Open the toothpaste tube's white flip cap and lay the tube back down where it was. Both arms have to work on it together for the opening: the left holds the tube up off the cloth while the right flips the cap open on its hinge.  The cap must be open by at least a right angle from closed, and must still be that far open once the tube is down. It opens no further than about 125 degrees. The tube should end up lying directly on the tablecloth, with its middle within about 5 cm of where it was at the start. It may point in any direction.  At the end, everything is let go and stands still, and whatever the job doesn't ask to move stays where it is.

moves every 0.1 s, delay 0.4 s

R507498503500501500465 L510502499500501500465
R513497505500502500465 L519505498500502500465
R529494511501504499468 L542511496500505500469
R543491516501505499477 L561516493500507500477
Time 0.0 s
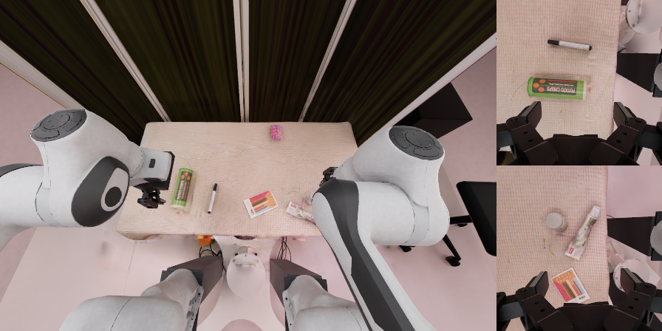C566 R557635281500600497497497400085e552549165 L431632291501600501499501400085e427548172

R554490521501506498486 L575523491500508500486
R560490524500506498494 L581527490500508500495
R562490526500506498500 L583530490499508500500
R562491527500506498500 L582532491499508500500
R562491528499506498500 L582533492499508500500
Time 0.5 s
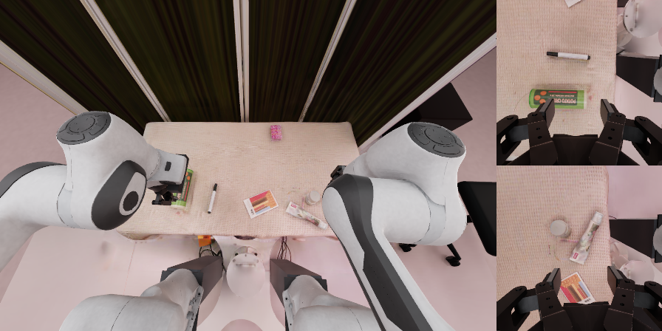C566 R564632283500600499492499400053e551548166 L443633290501600501492501400053e427548173

R562491528499506497500 L582533493498508499500
R563491528499506497500 L583533494498508499500
R563491528499506497500 L584532495497508499500
R562491528499506498500 L585533496497507500500
R562491527499506498500 L587535496497507500500
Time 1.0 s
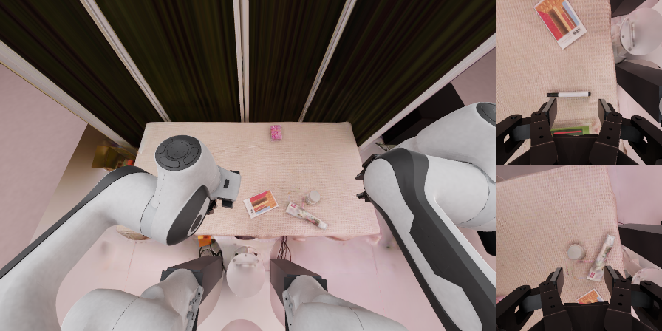C566 R585627290501600502482502402050e552545175 L474642285500600502479502402050e427545179

R555493525499505497500 L587537496497508499500
R549494522499504497500 L586539497497508500500
R535497517499502498500 L585541497497509500500
R525499513 L585543498496509500500
R516501509 L586546497496508500500
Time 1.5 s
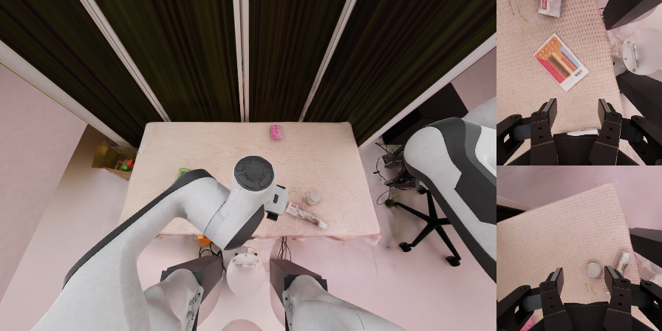C566 R606622298503600503472504404050e555541187 L503652281500600503467503406050e434542195

R510502506 L586549497496508500500
R507502504 L584552497496507500500
R505502502 L581555497496505499500
R505502502 L570552498497502499500
R505502501 L560549500
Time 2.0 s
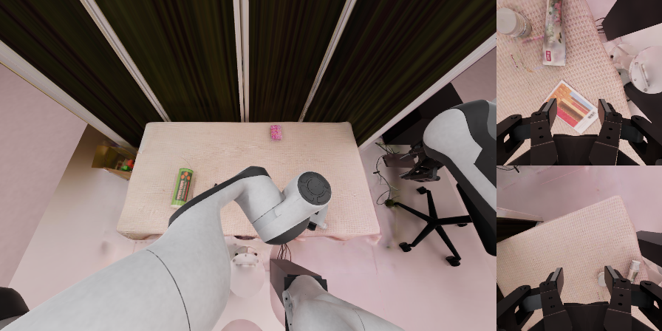C566 R616620302505600503468505405050e557540195 L532664278500600503454502411050e446543219

R504502501 L543538503
R503501501 L530527505
L518517506
L511510506
L506507505
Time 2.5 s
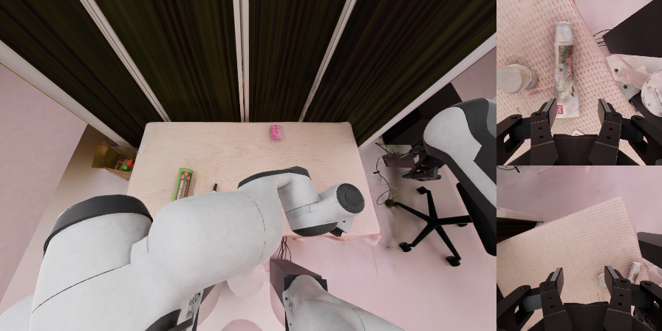C566 R617621303505600503469504405050e558540196 L556680274500600500448500414050e460554241

L504506504
L503506502
L503506502
L503506501
L503505501
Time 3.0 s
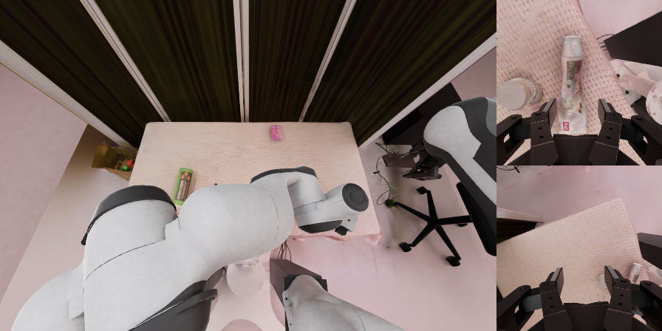C566 R618621304505600503469504405050e558540197 L561684275501600499449500414050e465559245

L502503501
hold
hold
hold
hold
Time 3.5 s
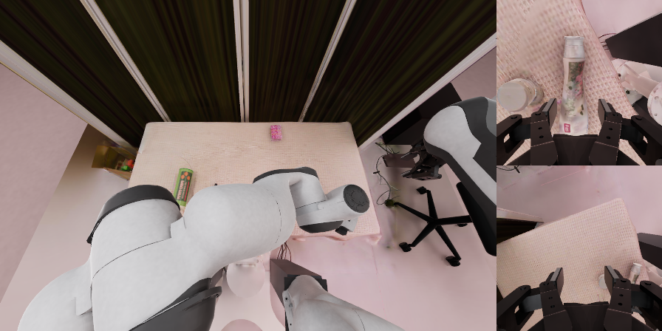C566 R618621304505600503469504405050e558540197 L562685275500600500449500414050e466560246

L498499499
L498499499
L498499499
L498499499
L498499499
L498499499
L498499499
L498499499
L498499499
L498499499
R499501499 L498499499
R499501499 L498499499
R499501499 L503500498
R499501499 L508502497500501500500
R499501499 L513509495
R499501499 L519517495500502500500
L519527497
L519535500499502500500
L517540503
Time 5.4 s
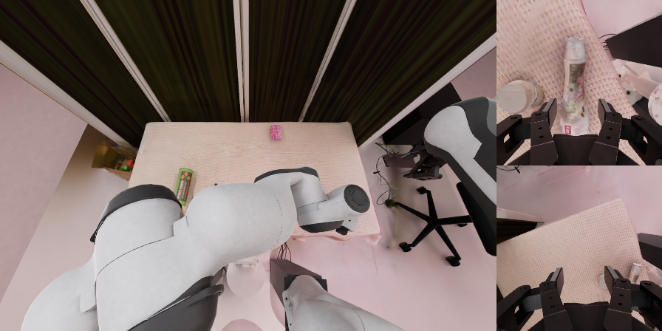C566 R618621304505600503469504405050e558540197 L563686275500600500449500414050e467561246

L516541505
L514537505
L513533505
L513524505
L512518504
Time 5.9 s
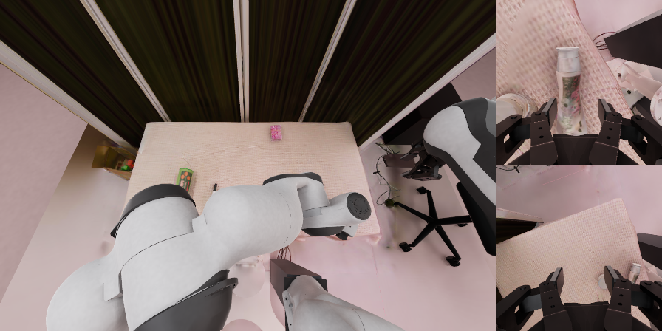C566 R618621303505600503469504405050e558540197 L565693272498600500446499416050e471564248

L512512504
L512508505
L511507505
L511507505
L509507504
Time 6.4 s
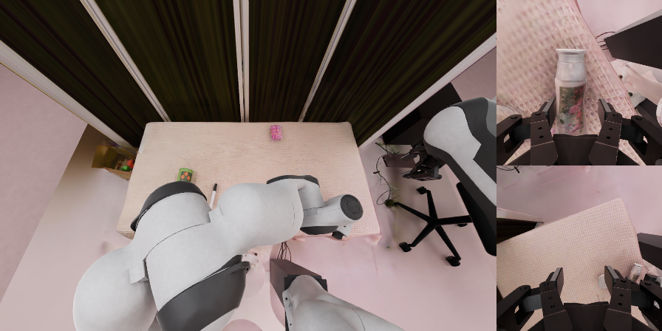C566 R618621303505600503469504405050e558540197 L566701273498600499446498416050e474569250

L506506502
L504504501
hold
hold
L499497500
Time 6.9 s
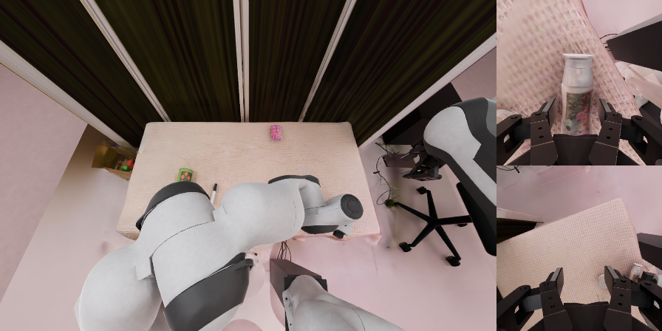C566 R618621303505600503469504405050e558540197 L568703274500600500447500415050e476571251

L498497500
L498498500
L498498499
L498498499
L498498499
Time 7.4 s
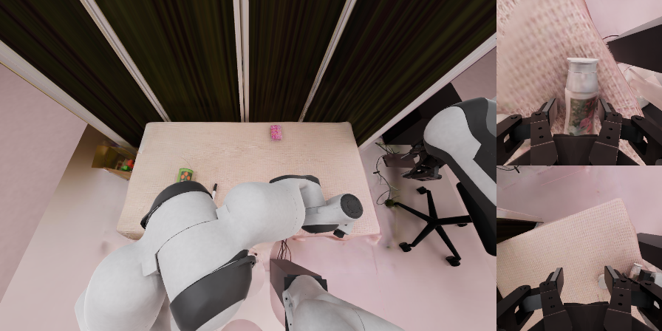C566 R618621303505600503469504405050e558540197 L569704274500600499447500415050e476572252

L498498499
L498498499
L498498499
L498498499
L498498499
L498498499
L497499499
L497500499
L497500499
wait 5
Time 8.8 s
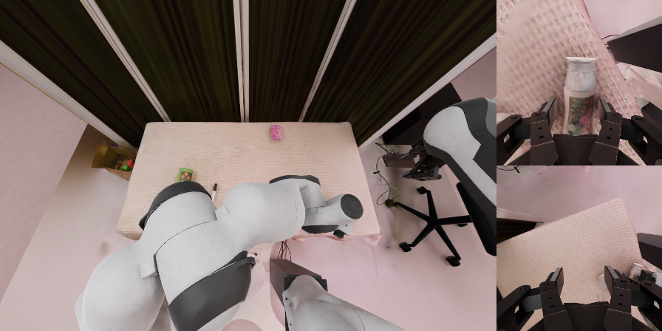C566 R618621303505600503469504405050e558540197 L569703274500600500447500415050e476572251

L500500501500500500460
L500500501500500500460
L500500501500500500460
L500500501500500500463
L500500500500500500471
L500500500500500500474
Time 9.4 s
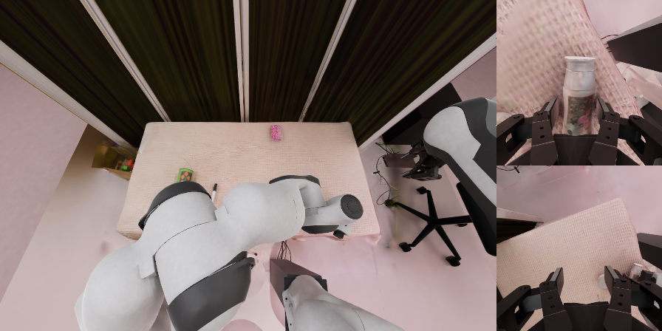C566 R618621303505600503469504405050e558540197 L568703274500600500447500415042e476571251

L500493500500500500475
L500485501500500500475
L497467504499499498490
L493451505498499497490
R491499500 L485437510494498491490
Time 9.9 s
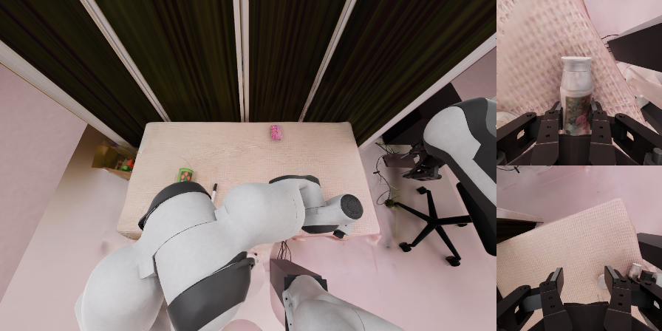C566 R618621303505600503469504405050e558540197 L568703274500600500447500415025e476571251

R483498500 L478429515491498486490
R464497500 L468429522490498483490
R448496500 L463432527491497480490
R435495499 L459439530491497479490
R428494498 L458444531492497479490
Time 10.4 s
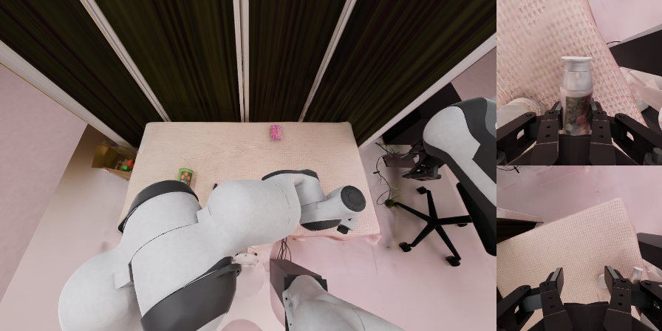C566 R617621303505600502469504405050e557540197 L568691277506600497450501414025e469565249

R427495496 L458449533492497478490
R427496496 L459451535493497478490
R427498496 L459454536493498479490
R426499497 L460455534492498480490
R425501498502500503500 L467460529493499482490
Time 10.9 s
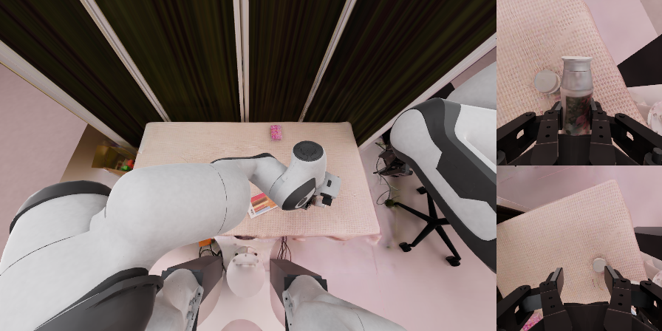C566 R597619305506600501470503405050e554541192 L555666290531594484456499410025e449552245

R424502499501500503500 L475464525494500483490
R426505499501500504500 L487471515496502487490
R428508499501501504500 L498476508497503490490
R439513500501501504500 L507480502498503492490
R449517501501501504500 L511482498499503494490
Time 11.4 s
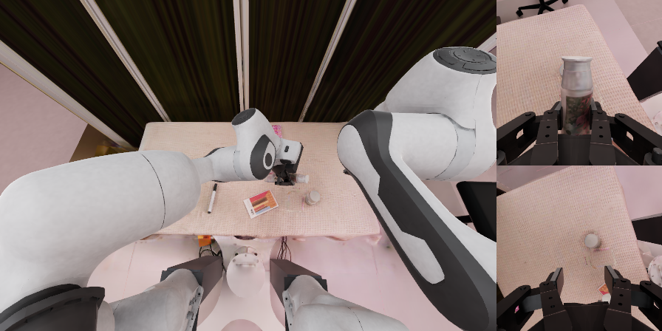C566 R570618305509600502470505405050e551542185 L538652306554581478464499407025e437547239

R467517502501501504500 L512484497499503494490
R480516505501501505500 L510485498500503495490
R489512507502501505500 L509485499500503495490
R493509509502501505500 L508486499500503495490
R493507509502500505500 L507488500500503496490
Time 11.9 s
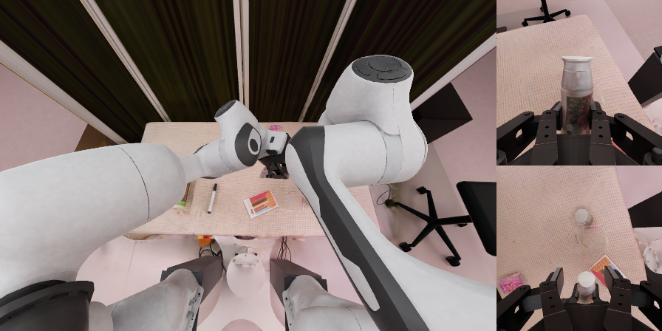C566 R547621304510600502471504404050e550542184 L533649310559577477465499406024e435546238

R493505509502500505500 L504492500
R493505509502500505500 L502496501
R493505509502500505500
R495505507501500504500
R498504504
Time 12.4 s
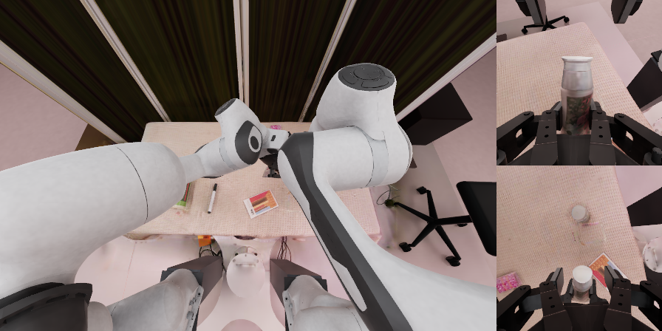C566 R545623303510600501470504405050e550542184 L535646309562575475463500407024e435546238

R500502502
hold
hold
hold
hold
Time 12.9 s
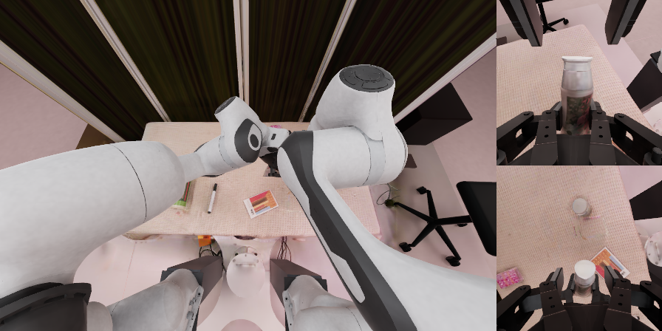C566 R543624306506600502469504405050e550542186 L535645309562574475462500408024e435546238

hold
hold
hold
hold
hold
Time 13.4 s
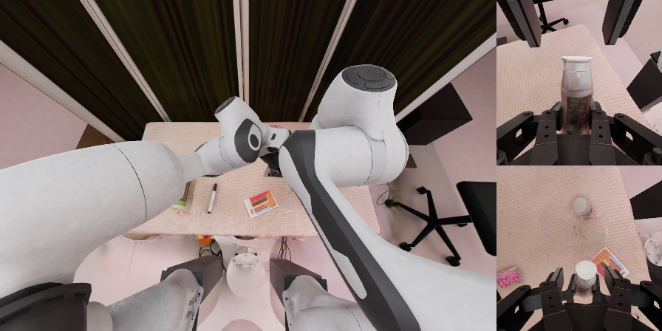C566 R543625306505600502470504405050e550542186 L535645309562574475462500408024e435546238

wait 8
R499505499
R499509498500500501500
R499517498
R499524498501500502500
R499526500501500503500
R499525500501500503500
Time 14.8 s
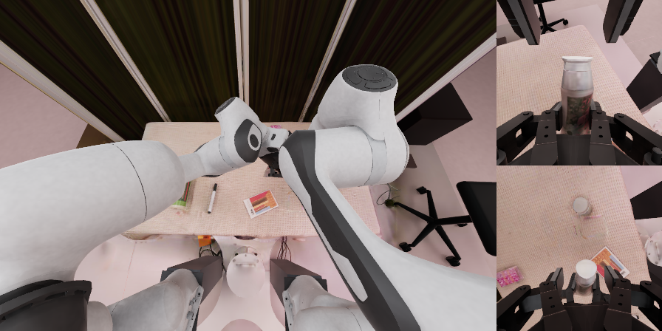C566 R543625306505600503470504405050e550542186 L535645309562574474462500408024e435546239

R500519502
R500513503
R500508504
R499505504
R499504504
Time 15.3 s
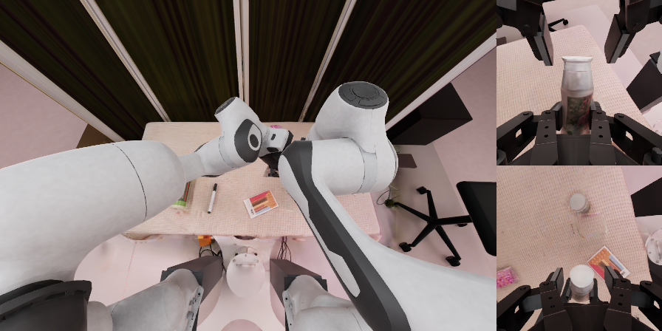C566 R543631304503600503470504405050e550542186 L535645309562574474462500408024e435546239

R499504504
R499504503500500501460
R500503502500500501460
R500502502500500500460
R500500501500500500462
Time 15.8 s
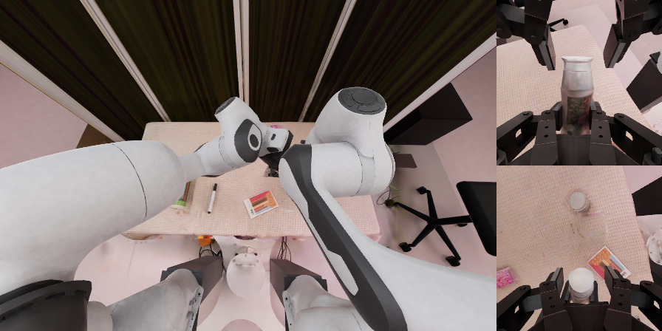C566 R543633304502600503470504405050e550542186 L535645309562574474462500408024e435546239

R500499500500500500470
R500499500500500500472
R500499500500500500472
R500499500500500500472
R500499500501500504490
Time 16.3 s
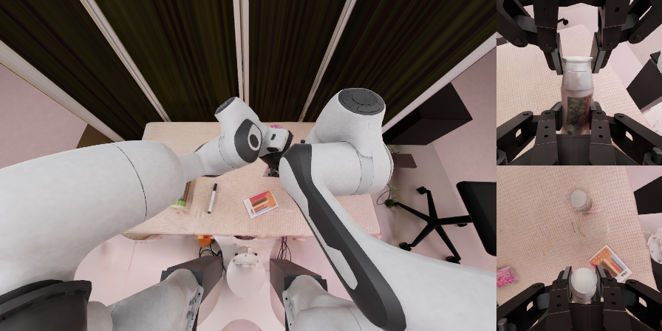C566 R543634305501600504470504405029e550541187 L535646309562574474462500408024e435546239

R500499499502499508490
R501499499505499516490
R502499498508499523490
R502499497510499529490 L501500498
R503498496511499532490 L501500497
R503499496512499532490 L501500497
R503499497512499532490 L501500497
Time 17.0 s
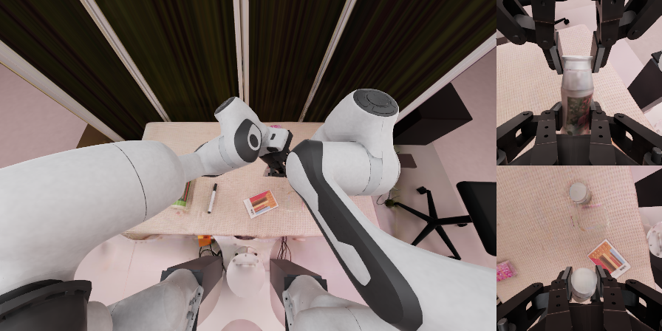C566 R543634306491599505470503405028e552542186 L535646310562574475462500407024e435546239

R502499498513500532490 L500500498
R502499499513500532490
R501499499512500533490
R502499499511499533490
R501499499510498533490
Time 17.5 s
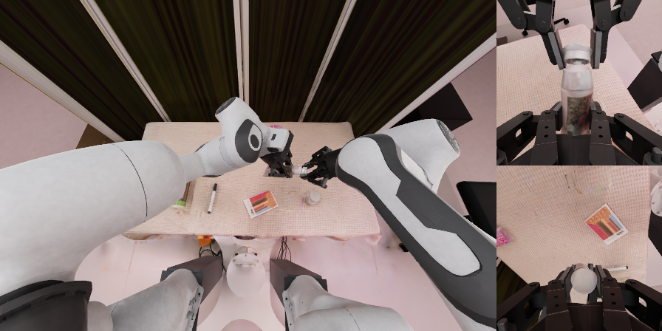C566 R544634305451585517471502404028e560543182 L536646309562574475462501407024e435546239

R501499500510498534490
R500500501509497534490 L498500501
R500500502509497534490 L498499501
R500500503509496534490 L498499503
R500500505509496534490 L498499504
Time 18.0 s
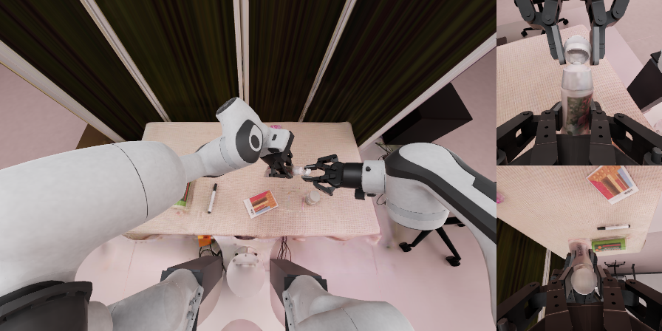C566 R545635304420553529469505405028e568543186 L536646309562574474462500408024e435546239

R499501506510495534490 L498499505
R499502506510494534490 L498500505
R498503505509493534490 L497501504
R499504503509493534490 L498502502
R499504501508493531490 L499502501
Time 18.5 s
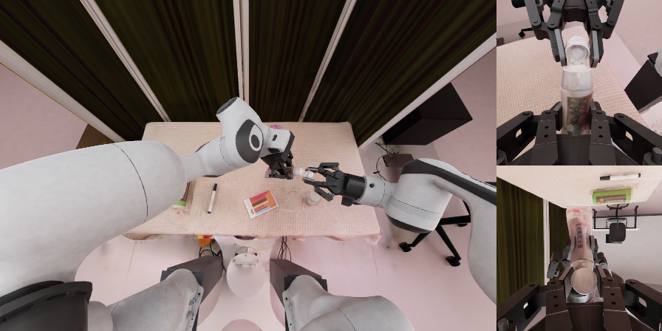C566 R546635303406509534466505406028e569543209 L536645308562574473461499408024e435546239

R501504500506493529490 L500502499
R502503500504494522490 L501501499
R502501500502495516490 L502500500
R502499500501495511490 L503499500
R503497500500496507490 L503497501
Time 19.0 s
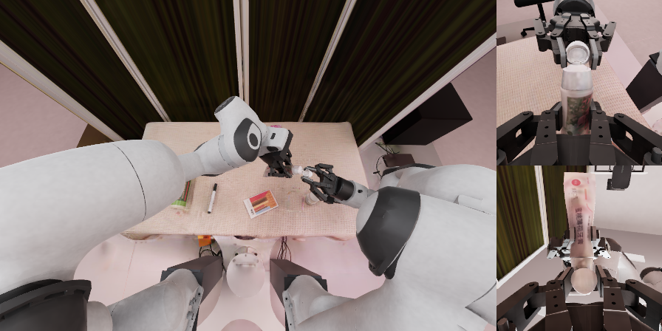C566 R545636304410469530466507406028e560555248 L535645309562574474462499407024e435546239

R503497500499496506490 L503497500
R502497499499497505490 L503497500
R502497499499497505522 L502497499
R501497499498497505522 L502498499
R500498499498497504522
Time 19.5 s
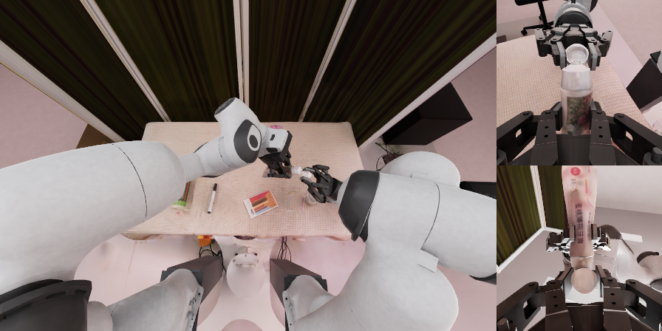C566 R545637305414457527467506406028e560564259 L535646309562574475463499407024e435546239

R501498499499498502515
R502497499501499500507 L497501499
R503497500 L497502500
R502497499 L497502499
R501497498 L497502499
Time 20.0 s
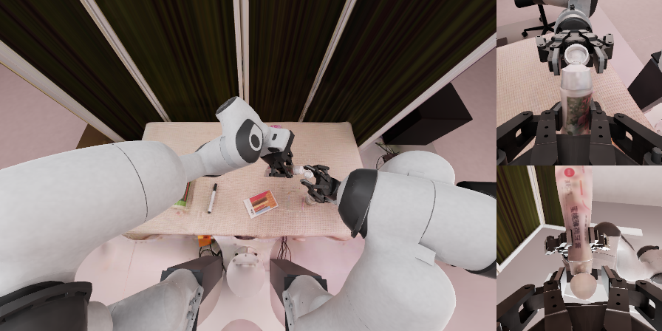C566 R545637304415454526469503405047e561565260 L536645309562574475462501408024e435546238

R500498498 L497502499
R499498498 L497502499
R499498498 L497502499
R499498499 L498501499
R499498499
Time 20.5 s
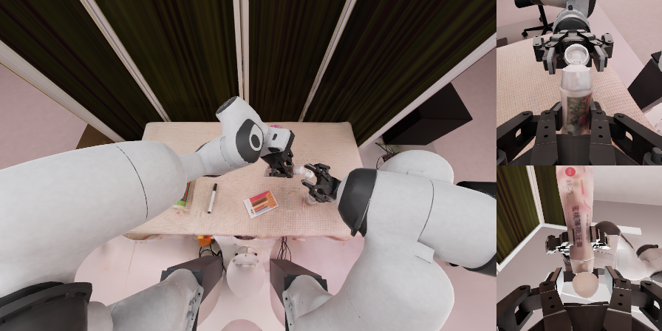C566 R546637305415453525470504405050e562566261 L536645309562574475462501408024e435546238

R499498499
hold
hold
hold
R500502499
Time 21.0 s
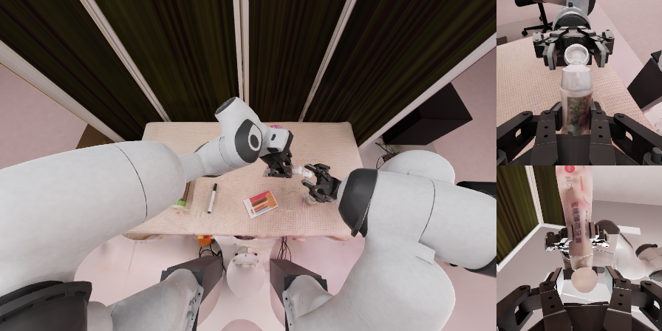C566 R546636305415453524470504405050e562566261 L535646309562574475462501408024e435546238

R499502499
R499502499
R499502500
R499502500
hold
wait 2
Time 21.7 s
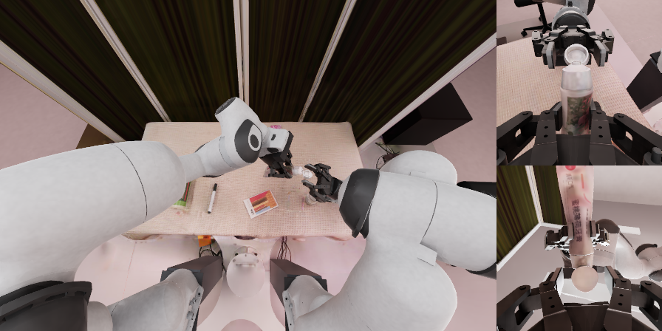C566 R546636304415453524470504405050e562565260 L536646309562574474462500408024e435546238

hold
hold
hold
R508503498
R516506496
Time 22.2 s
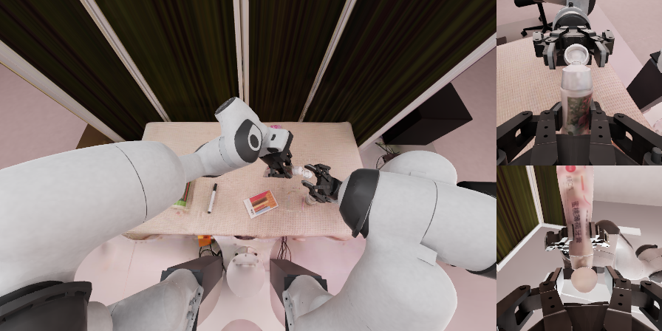C566 R546636304415454525470504405050e562565260 L535646309562574474462500408023e435546238

R537509491498500496500
R556511488497500492500
R573509486494501481500 L506503494501500503490
R582507486491501472500 L512506488502501505490
R583499486489501467500 L524513475505504510490
R581490487488500465500 L534521465509505515490
R577483488488500464500 L541529459512506519490
R575481489487500464500 L545534455513507520490
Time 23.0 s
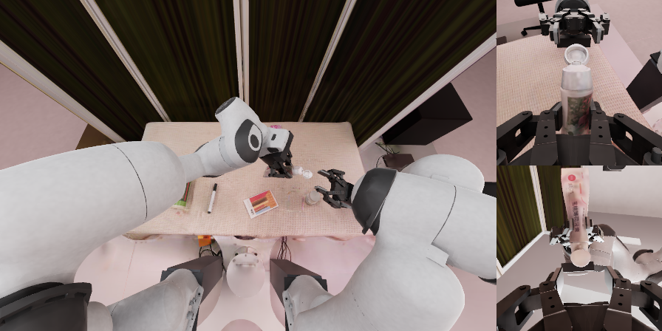C566 R560639299410465528469505405050e567564257 L536645309562574474462500407023e435546238

R571480490487500464500 L545540456513507520490
R568480491487500465500 L545545460513507519490
R558482494488500470500 L543553465512507518490
R550483496489500474500 L544558469511507516490
R533488499491500482500 L541565476510507515490
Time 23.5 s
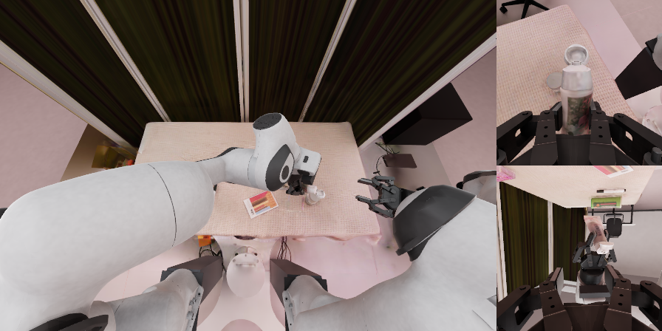C566 R592638291406514532468506405050e571553242 L548652293542588477455499411023e442546237

R520492501492500488500 L539570481509508515490
R508496503494500494500 L533573488505506510490
R502498504495500498500 L527574492502504506490
R500499504496500499500 L520569498500503502490
R500499504496500500500 L516563502
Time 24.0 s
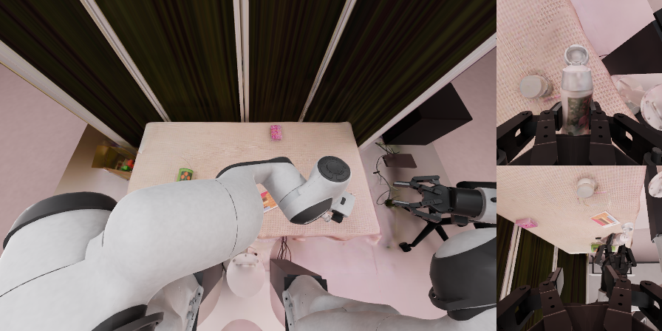C566 R613632286418549530470508405050e570546228 L559669278515598491448500415023e454552242

R500499504496500500500 L516551502501502497490
R500499504496500500500 L516541500501502497490
R500499504496500500500 L516529498501502497490
R500500503 L516521496501502497490
L516515496501502496490
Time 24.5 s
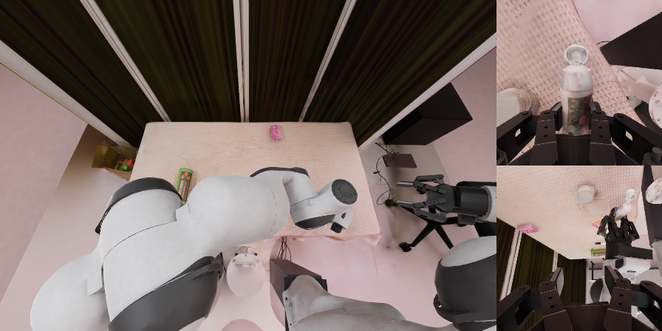C566 R615631286420552529470507405050e569545226 L562691275505600493445497416023e466563250

L515512497501503496490
L514511497501503497490
L513511496501503497490
R499498499 L513511496501503497490
R499498499 L512512496501503497490
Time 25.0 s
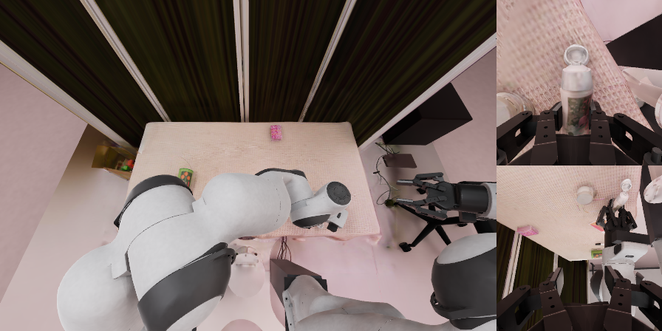C566 R615631287420554528470504405050e569546227 L563698276505600493446496416023e469567253

R500498499 L511511496501502497490
L508508497
L504504499
hold
L500497502
